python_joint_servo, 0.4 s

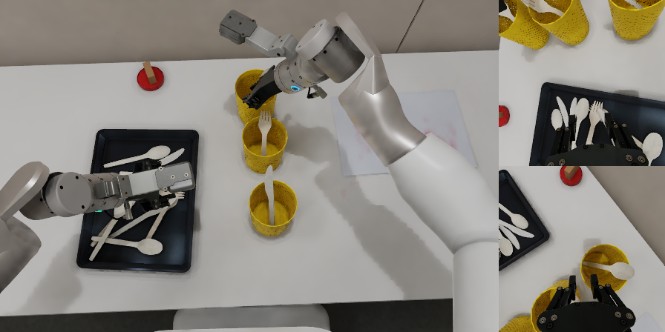R joints 65 17 -55 -69 16 64 47, 585 -25 154, 29 41 -86, 84 -55 2, 22. L joints -29 59 40 -118 -6 44 -49, 417 143 110, 36 -42 -83, -93 -19 -31, 43. Camera 149 -10 852, 38 -1 -93, -3 -100 0
right.servo_j([1.131, 0.294, -0.959, -1.201, 0.274, 1.113, 0.822])
right.gripper.move(0.022)
left.servo_j([-0.513, 1.038, 0.705, -2.058, -0.109, 0.761, -0.862])
left.gripper.move(0.043)

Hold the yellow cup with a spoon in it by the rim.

right.servo_j([1.258, 0.199, -1.084, -1.024, 0.253, 1.118, 0.910])
left.servo_j([-0.719, 1.044, 0.945, -2.078, 0.094, 0.835, -1.161])
